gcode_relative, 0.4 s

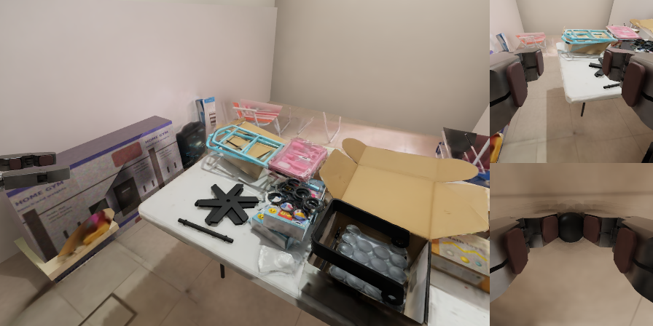R 97 -494 13, 0 0 -100, -58 -81 0, 31. L 599 515 987, 73 -61 -30, -64 -76 -1, 101. Base. Camera 55 -1 1364, 83 -1 -55, 0 -100 2

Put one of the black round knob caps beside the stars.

T1 G91 G1 X-1.1 Y1.6 Z0.0 A0.1 B0.2 C0.2 S29.2
T2 G91 G1 X0.0 Y0.0 Z0.0 A0.0 B0.0 C0.0 S100.7
